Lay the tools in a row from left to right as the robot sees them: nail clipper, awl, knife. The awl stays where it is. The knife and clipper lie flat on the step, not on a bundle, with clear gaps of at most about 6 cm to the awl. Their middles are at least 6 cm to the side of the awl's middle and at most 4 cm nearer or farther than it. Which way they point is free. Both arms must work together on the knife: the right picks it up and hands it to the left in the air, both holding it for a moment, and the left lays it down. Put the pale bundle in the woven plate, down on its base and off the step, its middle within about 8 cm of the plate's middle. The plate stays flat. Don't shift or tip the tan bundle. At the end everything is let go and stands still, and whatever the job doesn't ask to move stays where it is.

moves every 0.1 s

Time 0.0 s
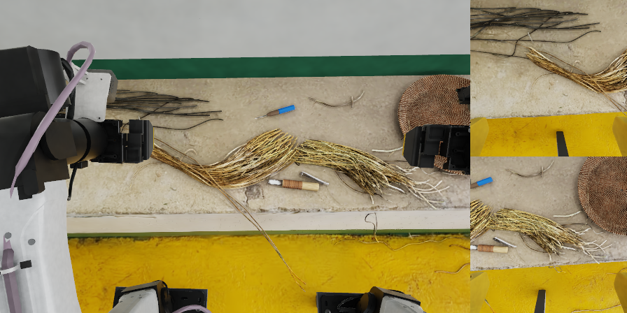C569 R586623301503587549600500494094 L448624308502588547600501495094

R499506503500496500500
R498512505499492500500
R495521510499484499500
R494526513500479499500
R493530514499475500500
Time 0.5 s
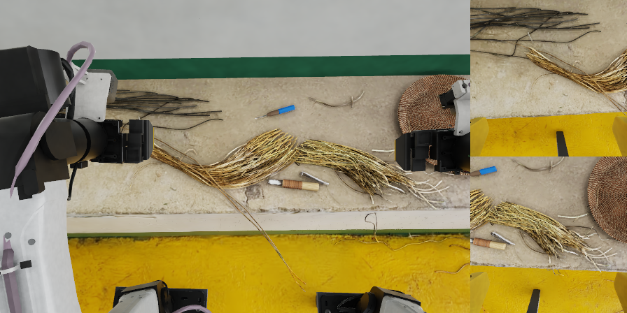C569 R585631304497588547600500508094 L448624308502588547600501495094

R491531514499473500500
R490531515500472500500
R490531515500471500500
R490530515500471500500
R490531515501472500500
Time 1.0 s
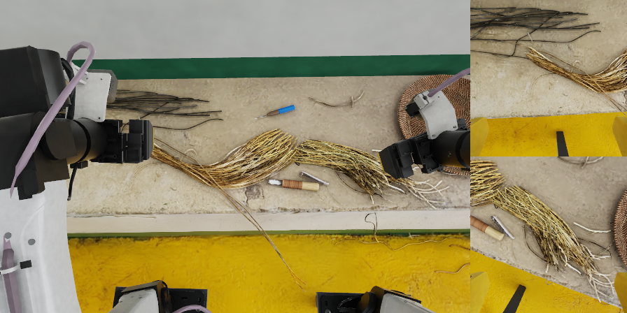C569 R583645310482590540592501540094 L448624308502588547600501495094

R490530514501472500500
R491530514501472500500
R492530515501472500500
R491531515501472501500
R491531515501472501500
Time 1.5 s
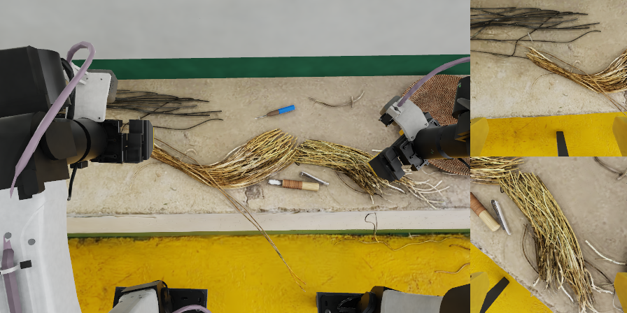C569 R580659315471591529574502568094 L448624308502588547600501495094

R490531515502471501500
R490531515502471501500
R490530516502471501500
R489528517503471501500
R489522520505472500500
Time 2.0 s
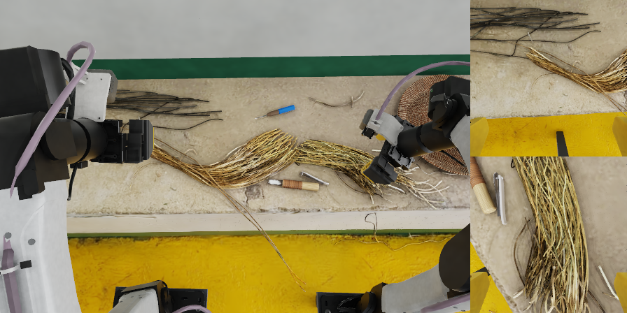C569 R579675318462592512548508587094 L448624308502588547600501495094

R491509518506479500500
R490507517507486501500
R490507515507491501500
R489509513505494501500
R488512507502495502500
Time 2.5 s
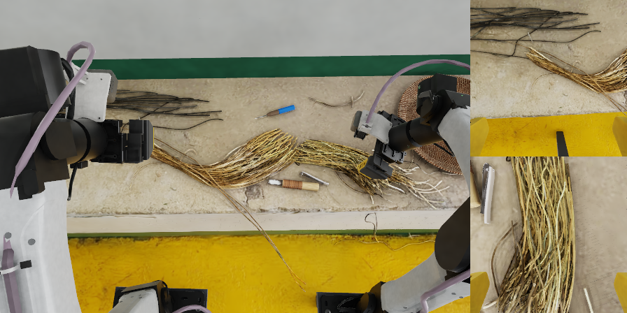C569 R577680322462592512535502594094 L448624308502588547600501495094

R489513503500496502500
R489512502499497502500
R490511502500497502500
R490511503500497502500
R490511502499497502500
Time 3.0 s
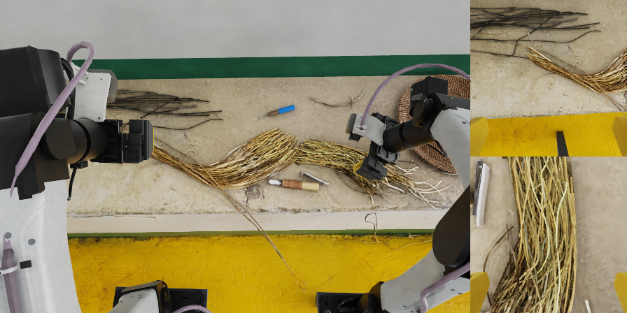C569 R576684323462592511533502594094 L448624308502588547600501495094

R490509502499497502500
R491506501500498502500
R492504501
R493503501
R493502501
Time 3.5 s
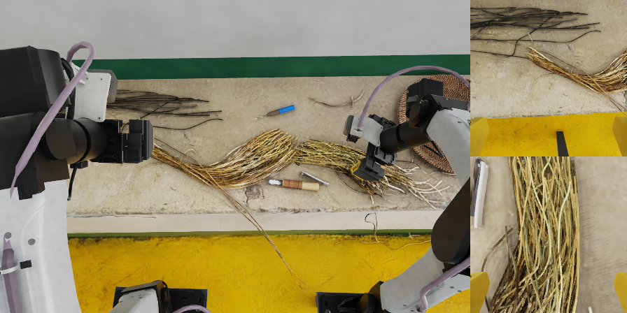C569 R575686323462592510533503594094 L448624308502588547600501495094

R493501502
R494501501
R496501501
R498501501
hold
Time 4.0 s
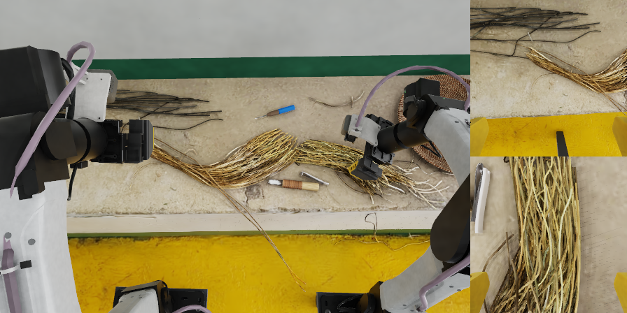C569 R574686323460591510532503595094 L448624308502588547600501495094

hold
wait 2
R498506501
R496513502
R494521500
R493523499498502501500
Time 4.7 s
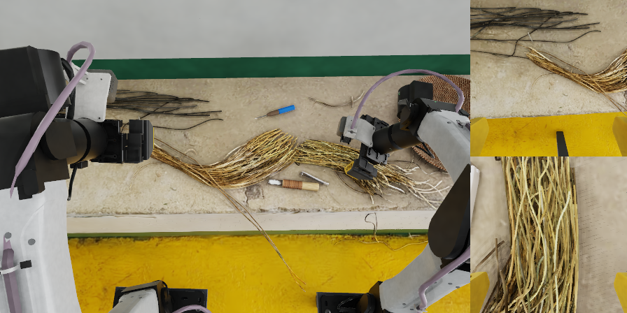C569 R573690325460591512530501595094 L448624308502588547600501495094

R494521498498503501500
R496514498497503501500
R496511498497503500500
R497510500
R497510499
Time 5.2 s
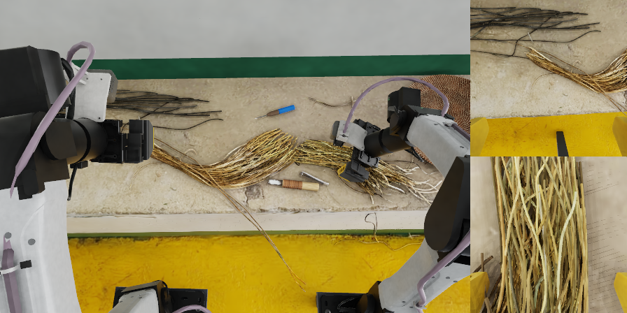C569 R571696325460591511531502595094 L448624308502588547600501495094

R498509498
R499508498
R498508499
R499506498
R500506498
